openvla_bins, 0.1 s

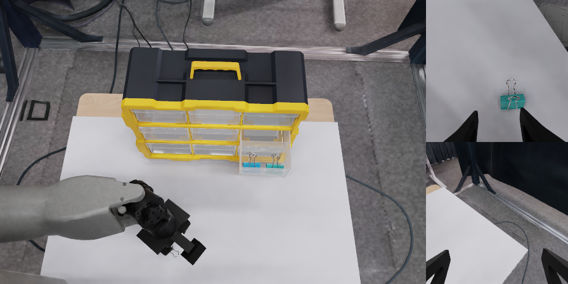R 210 308 649, 69 -41 59, 67 68 -30, 89. L -87 223 821, 21 53 82, -63 72 -30, 40. Camera 948, 0 -41 -91

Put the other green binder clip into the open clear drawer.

128 128 128 128 128 128 255 128 128 130 128 129 128 116
